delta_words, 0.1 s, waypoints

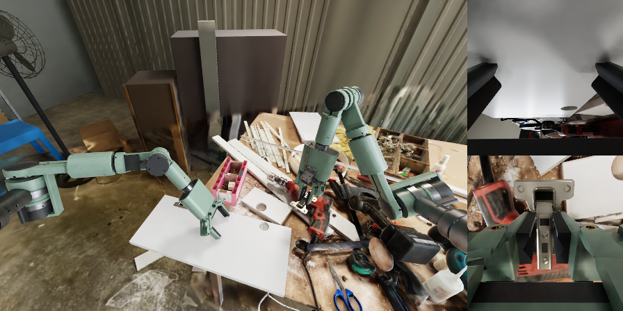R 243 538 459, -6 99 -11, -66 5 75, 15. L -38 639 411, 55 82 -18, 31 0 95, 75. Base. Camera 661, 0 61 79, 100 0 0

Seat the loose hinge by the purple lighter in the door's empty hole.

R left 38 down 18 near 17 tipnear 2 ccw 16 tipleft 3 close 15 L left 2 down 2 near 1 ccw 1 B500500500
